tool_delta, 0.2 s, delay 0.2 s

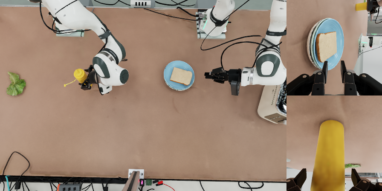R -361 939 427, -78 58 24, -28 3 -96, 88. L 373 909 426, -84 48 25, -45 -88 18, 28. Camera 1051, 0 95 32, 100 0 0

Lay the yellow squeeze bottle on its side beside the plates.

R497500502499499503440 L494494428520496500501
